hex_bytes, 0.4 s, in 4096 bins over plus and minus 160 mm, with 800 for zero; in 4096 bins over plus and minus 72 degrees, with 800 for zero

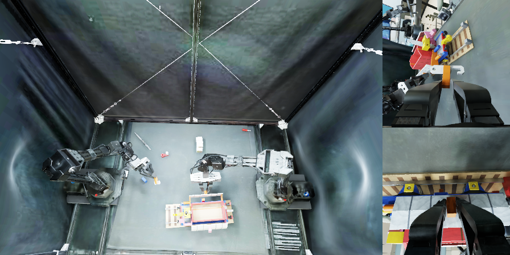R 101 1147 203, 4 86 -50, 100 0 7, 12. L -163 1090 268, 69 45 -58, -50 86 7, 11. Camera 1235, 2 89 45, 100 -2 0

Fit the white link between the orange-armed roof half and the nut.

7FC7FF7FE800800800FFF90A6C1A648438989ABFFF
